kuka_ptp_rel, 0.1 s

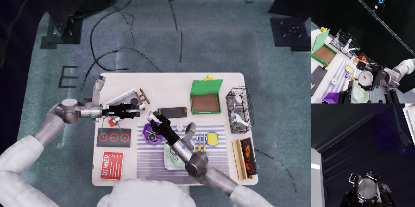R joints -2 43 -47 -108 146 4 22, 393 -20 252, 73 67 12, -29 47 -83, 37. L joints -54 55 80 -87 -89 18 -52, 411 49 283, 2 -99 -12, -73 -10 68, 54. Camera 74 -17 1281, 35 -1 -94, -1 -100 1

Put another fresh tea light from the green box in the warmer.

R: PTP_REL {A1 -0.38, A2 -0.97, A3 0.39, A4 0.66, A5 -0.25, A6 1.04, A7 -0.03}
R: GRIP(0.0)
L: PTP_REL {A1 0.04, A2 -0.18, A3 -0.07, A4 0.13, A5 -0.19, A6 -0.13, A7 0.04}
L: GRIP(55.0)
